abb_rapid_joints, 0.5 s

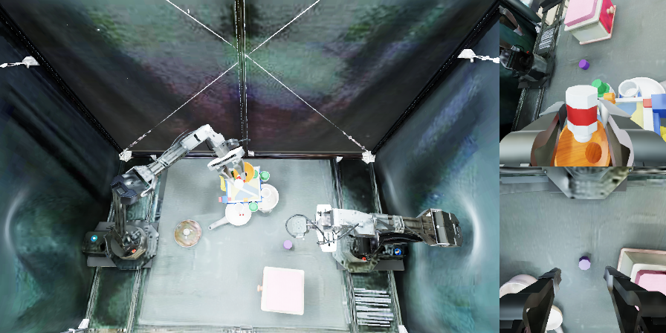R joints -4 -32 28 1 93 -4, 11 -280 235, 0 0 -100, -100 0 0, 49. L joints 45 26 -24 -54 92 -41, 201 18 259, -62 -52 -58, -13 80 -58, 34. Camera -188 -37 1241, 41 1 -91, 1 -100 -1
T_ROB_R: MoveAbsJ [-4.2,-32.1,27.8,0.6,93.0,-3.6], vmax, fine, tool0;
T_ROB_R: g_MoveTo 48.5;
T_ROB_L: MoveAbsJ [45.1,26.2,-23.7,-54.0,92.1,-40.9], vmax, fine, tool0;
T_ROB_L: g_MoveTo 34.1;

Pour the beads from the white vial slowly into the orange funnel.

T_ROB_R: MoveAbsJ [-4.4,-31.8,27.7,0.6,92.9,-3.5], vmax, fine, tool0;
T_ROB_R: g_MoveTo 49.8;
T_ROB_L: MoveAbsJ [45.2,25.8,-26.0,-54.3,93.5,-42.6], vmax, fine, tool0;
T_ROB_L: g_MoveTo 20.1;
